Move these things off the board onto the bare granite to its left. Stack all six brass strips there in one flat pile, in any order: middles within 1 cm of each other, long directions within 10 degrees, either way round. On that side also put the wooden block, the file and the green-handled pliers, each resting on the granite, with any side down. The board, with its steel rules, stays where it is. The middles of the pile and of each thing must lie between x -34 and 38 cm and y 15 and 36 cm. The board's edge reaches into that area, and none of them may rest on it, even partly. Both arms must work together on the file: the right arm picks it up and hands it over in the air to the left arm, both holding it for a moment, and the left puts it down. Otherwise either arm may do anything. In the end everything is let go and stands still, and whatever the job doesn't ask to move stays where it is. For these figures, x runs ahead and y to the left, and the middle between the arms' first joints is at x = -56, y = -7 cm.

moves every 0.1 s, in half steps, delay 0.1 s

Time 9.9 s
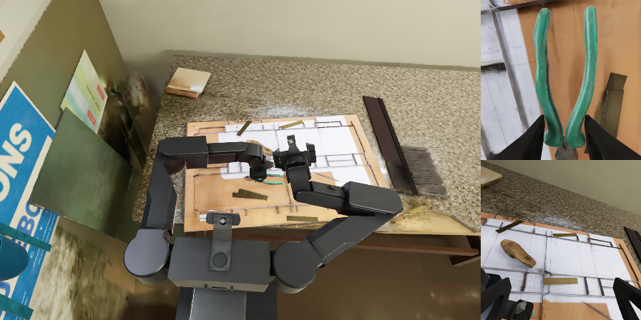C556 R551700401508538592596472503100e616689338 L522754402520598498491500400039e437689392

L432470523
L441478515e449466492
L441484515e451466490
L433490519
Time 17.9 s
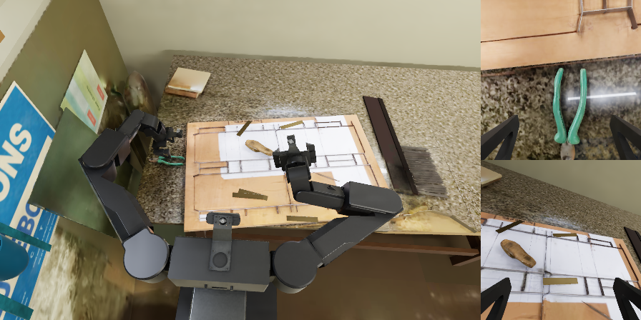C556 R551700401508538592596472503100e616689338 L429752436531595499497500400094e387683375

L554492502
L552492502502502496500
L563494505501498492500
L579496504499502490500
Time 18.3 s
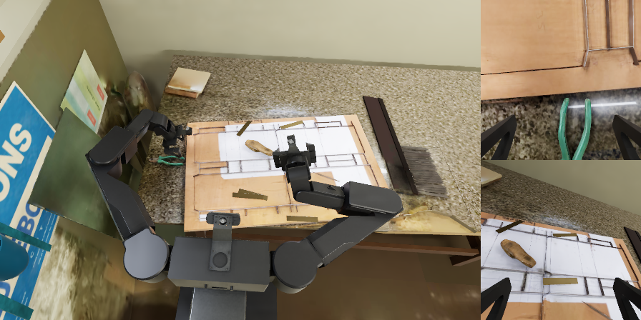C556 R551700401508538592596472503100e616689338 L441750438537593500499500400094e392682379

L564500499500506494500
L560502501500504496500
L565500505499500492500
L581500506499500490500
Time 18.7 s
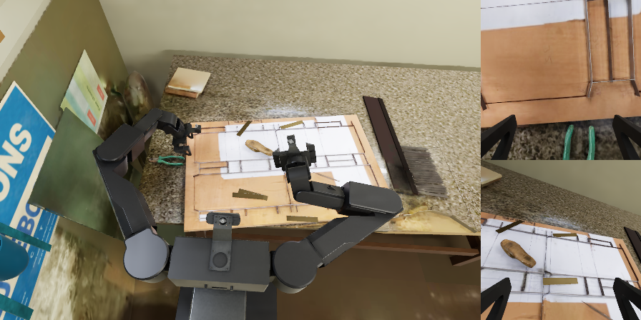C556 R551700401508538592596472503100e616689338 L451749439540592501499501400094e397682381

L562504501500502494500
L556506500497502492500
L563506505497498490500
L579508508499498490500
